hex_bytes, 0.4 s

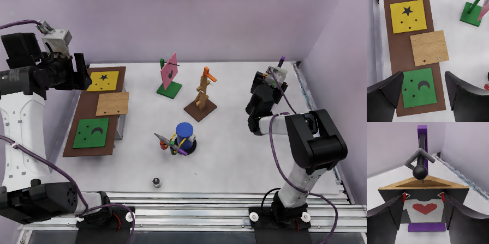R 335 653 608, 54 -5 84, 84 0 -54, 59. L -342 489 483, 8 58 81, 100 -1 -9, 64. Camera 827, -2 84 54, 100 3 0

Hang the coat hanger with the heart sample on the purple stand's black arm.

8058018018008008001A0800800800800800800444
